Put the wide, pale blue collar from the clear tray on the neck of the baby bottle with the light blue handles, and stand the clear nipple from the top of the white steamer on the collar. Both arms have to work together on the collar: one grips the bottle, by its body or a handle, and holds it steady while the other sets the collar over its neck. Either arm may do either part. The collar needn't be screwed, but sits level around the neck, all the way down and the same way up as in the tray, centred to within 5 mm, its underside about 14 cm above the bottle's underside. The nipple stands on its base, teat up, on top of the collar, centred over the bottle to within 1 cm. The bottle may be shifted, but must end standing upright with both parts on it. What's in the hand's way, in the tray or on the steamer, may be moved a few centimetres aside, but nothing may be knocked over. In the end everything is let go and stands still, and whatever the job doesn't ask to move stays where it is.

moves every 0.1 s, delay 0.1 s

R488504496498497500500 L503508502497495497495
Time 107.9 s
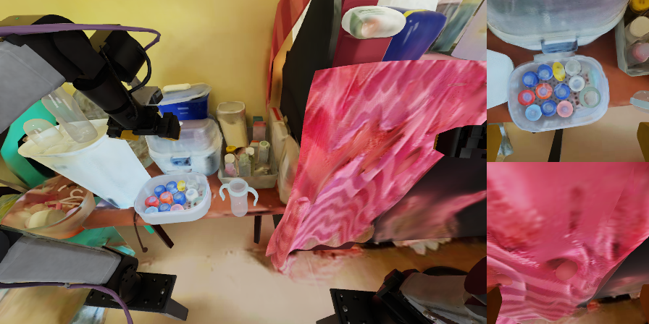C543 R620565332507552585599503490093 L439565343504589546600499494093

R476507493496495499500 L506517505494490494495
R452515486493489499500 L511533508489481489487
R433520479490486498500 L516544511485474485490
R421524473488483498500 L518551510483467484485
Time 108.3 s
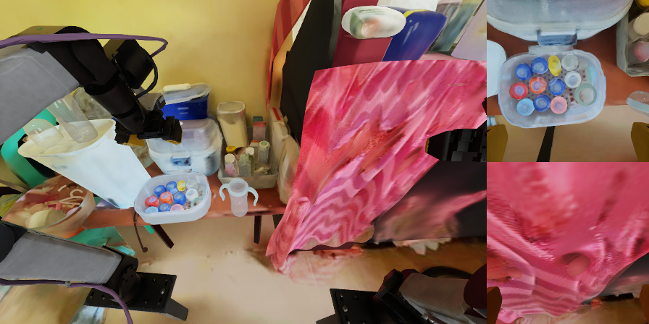C543 R613567331502555584600502497093 L441571344504592539600494504082

R419527471486482498500 L519551509483463483490
R425532473487484499500 L518550505483460484484
R431535475489487500500 L518550503483459485489
R436535477492491500500 L517550499482458488484
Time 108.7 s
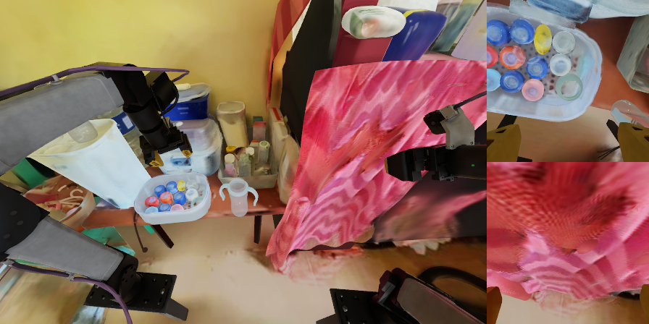C543 R586573325485562577598498520093 L445588345506597522591486538063

R440533480495494501500 L516550496481457490490
R445530484498496500500 L513548492481457492485
R451527490500499500500 L512546489481458494490
R453523492504505501500 L510544489484465496491
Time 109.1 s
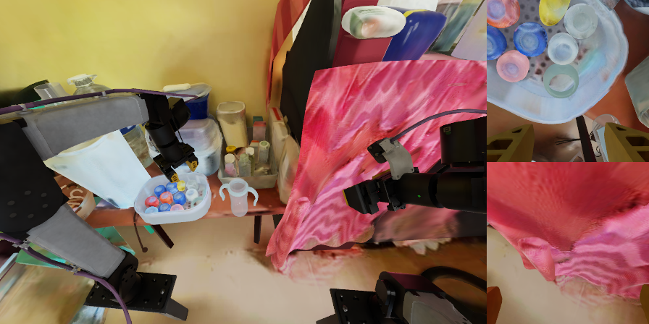C543 R561585315469567567591499542093 L449604344509599506568490573043

R453522494507510502500 L508544490486471497500
R452519493513519505500 L506545493491481498500
R452516495518527508500 L504546496495488499500
R451515496522533511500 L503538499498493499500
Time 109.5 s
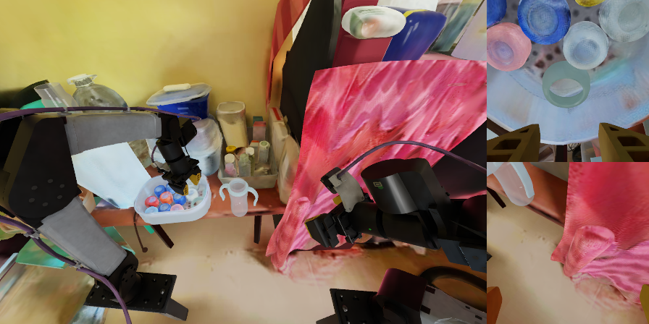C543 R539597304462569562584497554093 L451618341511599496547498588037

R450513498523537513500 L503530501499496499500
R448512501526537517500 L503517503
R443509501528534521500 L502509501
R438504508529526525494 L501505498
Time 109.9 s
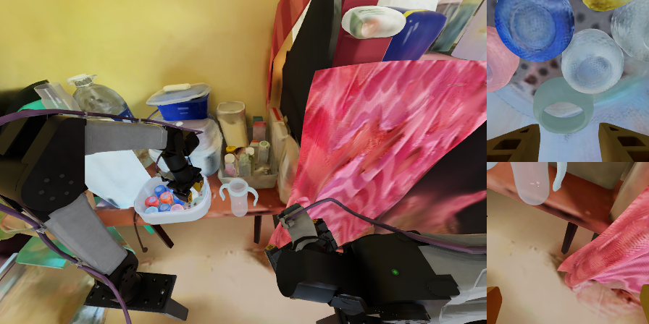C543 R520612298480560577591483537093 L452627342512599498544497590037

R432499514530519527494 L499504495496499501500
R443499522527513524491 L499504493496499501500
R452499526525508520494 L498504493495499502500
R467493526521505516495 L498504493496499501500
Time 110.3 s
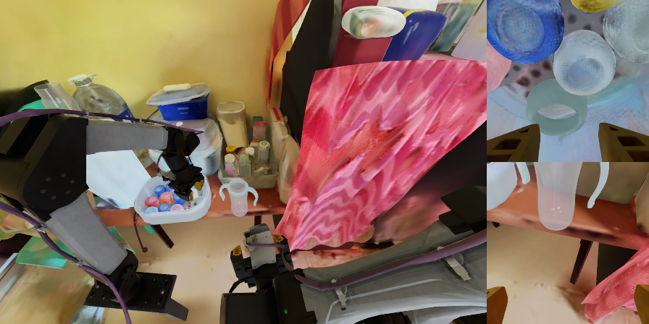C543 R501620300485540591597490520084 L452627343513599498544496590037

R477490525518505511500 L498502493496499501500
R490489517513504505500 L499500494497499501500
R498490510510504502500 L498500494
R504491507508504500500 L499500495
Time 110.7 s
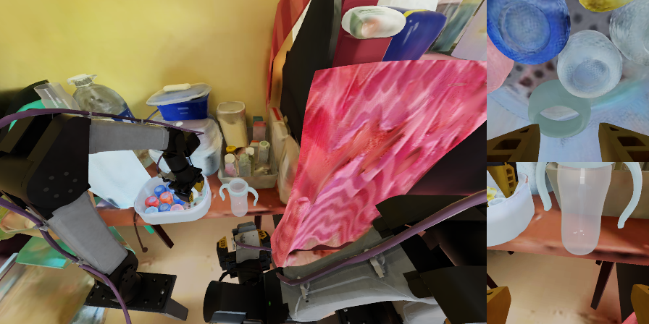C543 R491620305482527594598501519080 L452628342512599497543498590037

R507494506507504498500 L499500497
R509496505506504497500
R510498505506504496500
R510499505505504497500
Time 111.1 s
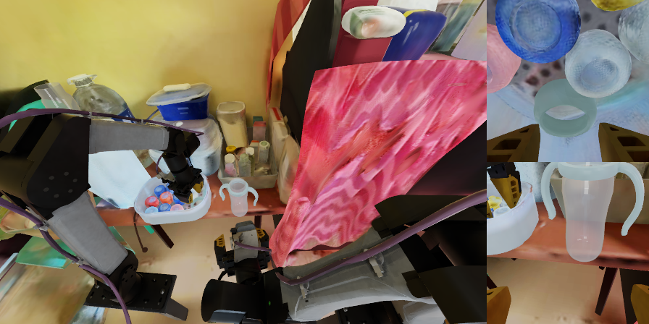C543 R491618306482524595598502518080 L452628341512599495542499591037

R507500504503503497500
R504500503
hold
hold
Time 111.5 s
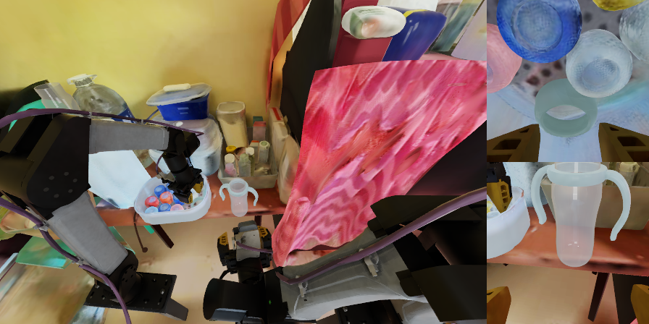C543 R493618307485521597599499515080 L452628341512599495542500591037

hold
hold
R499515502502499500500 L501501500501501500513
R499530505504499500500 L502502498501501500513
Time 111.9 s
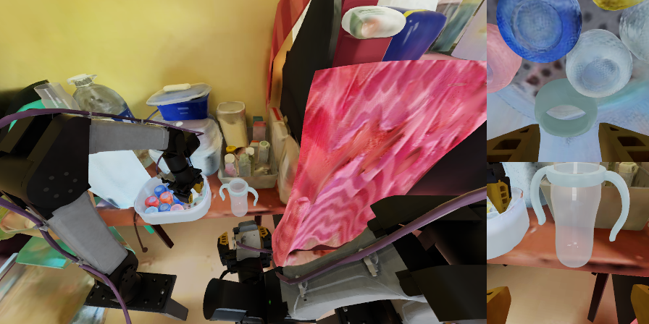C543 R493618307485521597599499515080 L452628341512599495542500591040

R499541508505500501500 L503503497500500500507
R496533517507500504500 L503504497501500500514
R491518525508499510500 L504504498501499500514
R489501531508499512500 L503504499502499500508
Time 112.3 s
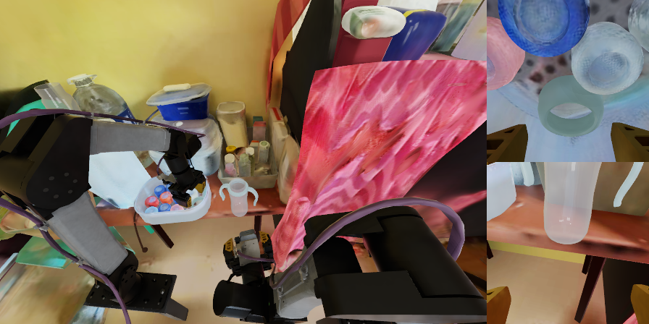C543 R495634311487518598598489515080 L453629339511599493543501590059

R487489533508498513500 L502502503
R482482529506496513500 L501500505503499499500
R480484525505493511500 L501500506503499499500
R478486521503492509500 L501502506503499499500
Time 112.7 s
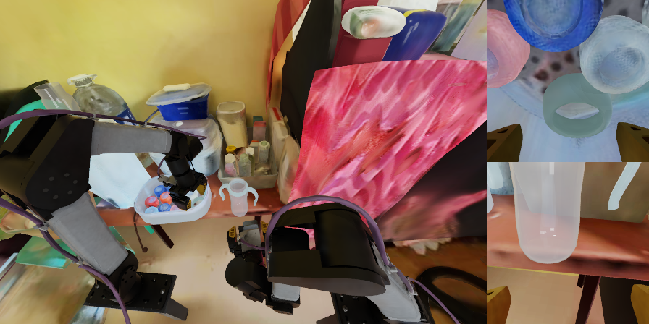C543 R497636322492510599599491509080 L453629338511599492543502590063

R476489520502491508500 L501505506503499499500
R477490518501491508500 L501507505503499499500
R478492516500492507500 L501508505
R480494514500492506500 L500509504
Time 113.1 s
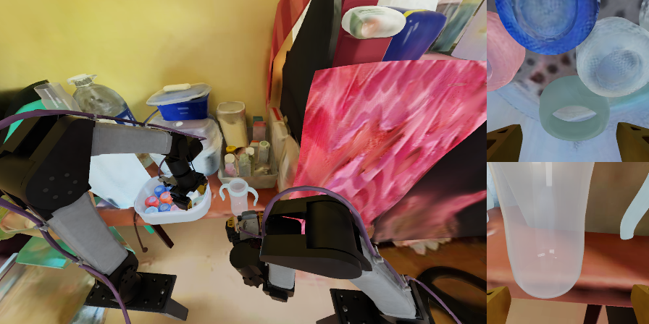C543 R496635329492508599599494508080 L453630338511599494543501590063

R480495511500492505500 L500509504
R481496510500492505500 L500508503
R482496506500492505500 L500506503
R483495506500492505500 L500505503
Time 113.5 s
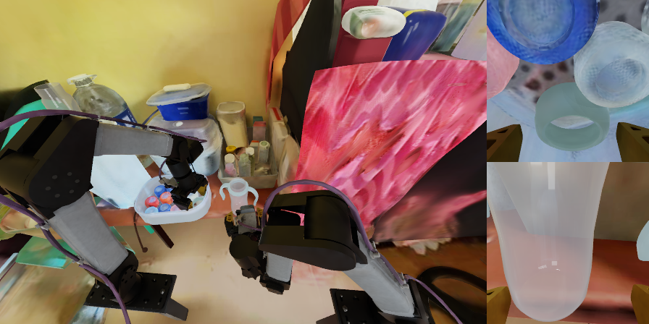C543 R494635333492508599599494509080 L453632338511599494543500590063

R483495506500492505500 L500506503
R483495508500493505500 L500507503
R483495508500493505500 L500507503
R484496505500493505500 L500505502
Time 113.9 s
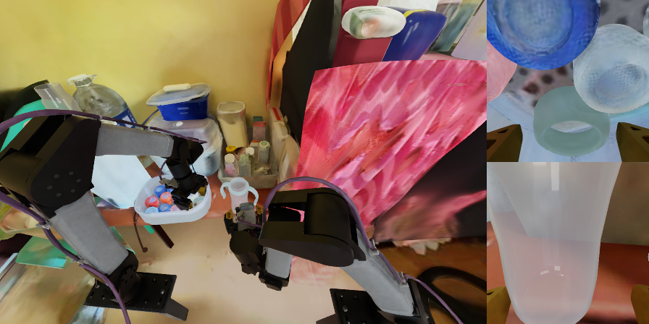C543 R494634335491508599599495509080 L453633339511599494543500590063

R485497502500493504500 L500504502
R485498500500493504500 L500503502
R485497500500493504500 L500503502
R485497500500493504500 L500503503
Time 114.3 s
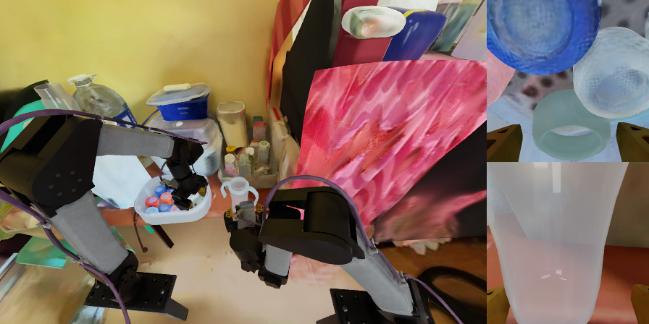C543 R494634336491508599599495509080 L453634339512599494543500590063

R485496500500493504500 L500502502
R487497500501494504500 L500501502
R491497499501495503500 L500501502
R494497499501497503500
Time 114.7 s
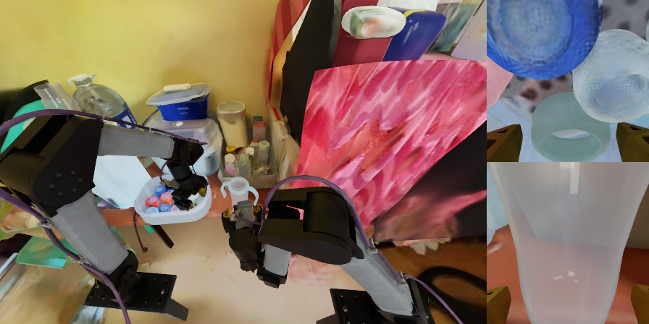C543 R491634336487508599599497514080 L453634339512599495543500590063

R497497500
R499497500
hold
hold
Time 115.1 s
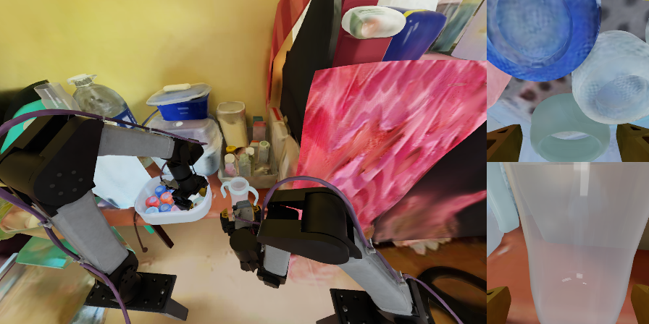C543 R489634336484507598599499516080 L453635339512599495543500590063

hold
hold
R500501500500500499465 L500499501500501500483
R500501500500500499465 L500499501500501500483
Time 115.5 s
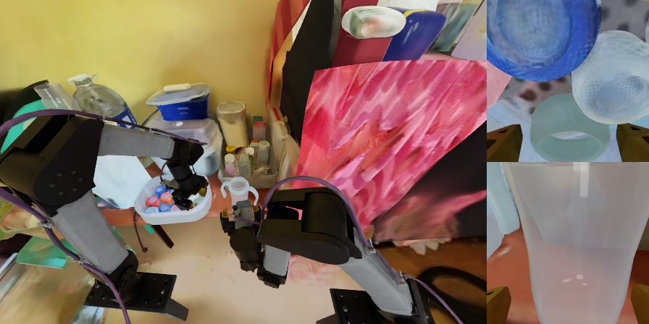C543 R489633336484507598599499516072 L453635339512599495543500590060

R500501500500501500482 L500487500500501500489
R500501500500501500492 L500474500500500500490
R500501500500501500492 L500459500500500500490
R500500500500501500492 L501446500
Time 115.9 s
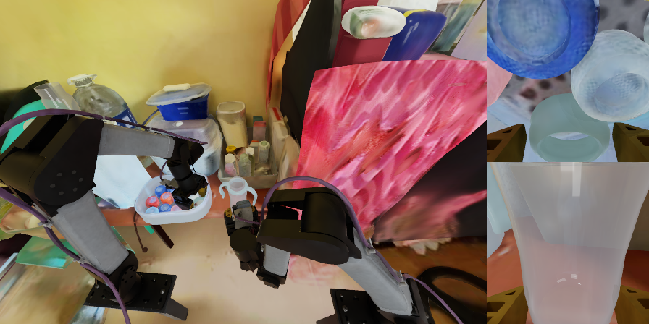C543 R489634336484507598599499516054 L454633339512599494543500590058

L502433497
L503425493
L504415489
L506408485
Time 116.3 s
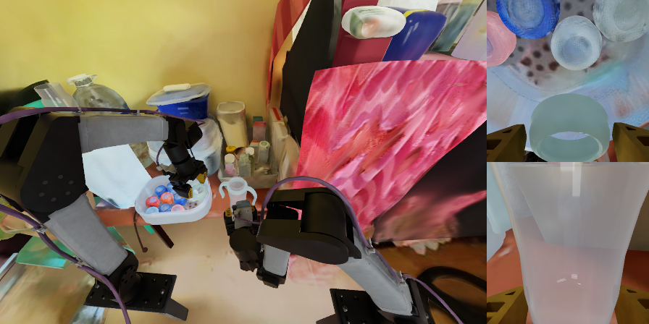C543 R489633336484507598599499516054 L455617343512599497543497590058

L515418479498500499490
L522434473498499498490
L535463468499499496490
L546479470501498493490
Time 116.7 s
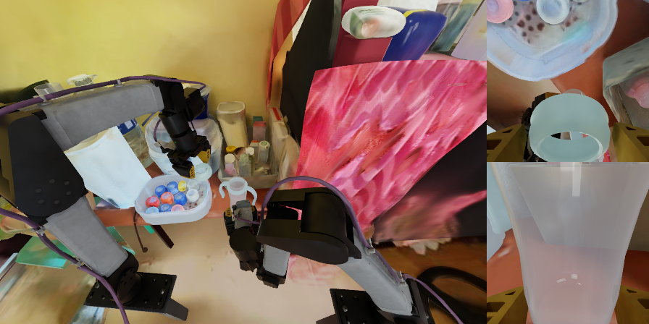C543 R489633336484507599599499516054 L463595343515599501545493589057

L550486476504497491490
L551487484507496489490
L541490491508495490490
L534491495507494491490
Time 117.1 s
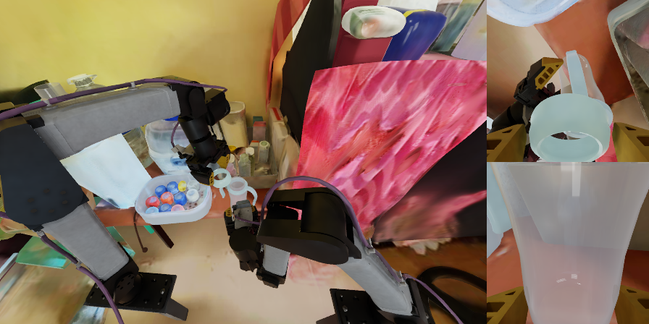C543 R490634336485507599599499515054 L479595335519598501547490588057

L525493498505495493490
L520494499504496495490
L512494500503497496490
L507495500503497497490
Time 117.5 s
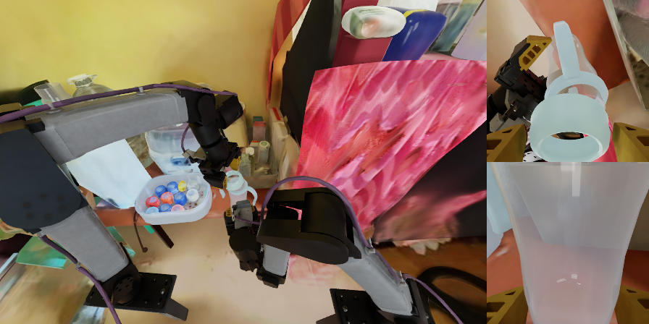C543 R490634336485507599599499515054 L487595334523597504544486589057

L503495501502498498490
L502496500
L501495500
L501495500
